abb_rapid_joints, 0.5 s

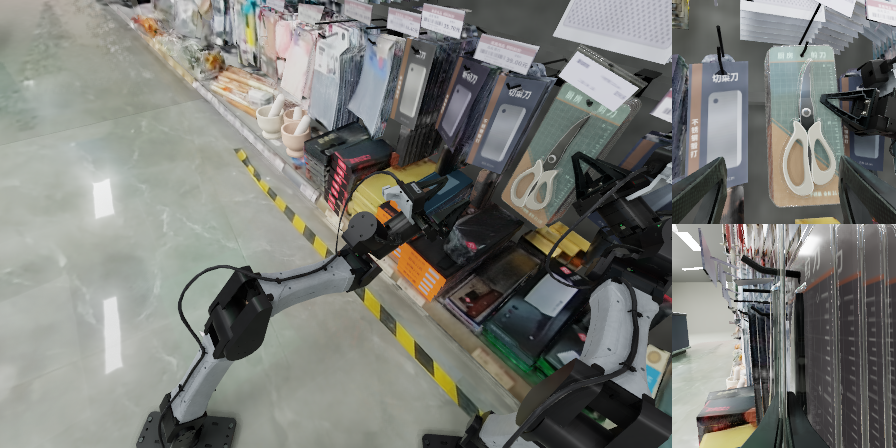R joints -38 81 78 43 -58 38, 364 -411 531, 84 43 34, 47 -88 -5, 3. L joints -53 127 109 54 11 -7, 353 -208 448, 34 -75 57, -91 -42 -1, 67. Camera -114 -3 821, 70 3 -72, 7 -100 3
T_ROB_R: MoveAbsJ [-37.9,81.0,77.6,43.4,-58.4,38.5], vmax, fine, tool0;
T_ROB_R: g_MoveTo 2.9;
T_ROB_L: MoveAbsJ [-53.0,127.0,108.5,53.6,10.7,-6.5], vmax, fine, tool0;
T_ROB_L: g_MoveTo 67.4;

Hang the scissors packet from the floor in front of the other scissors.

T_ROB_R: MoveAbsJ [-37.9,81.5,78.3,44.5,-59.0,38.3], vmax, fine, tool0;
T_ROB_R: g_MoveTo 0.0;
T_ROB_L: g_MoveTo 68.1;
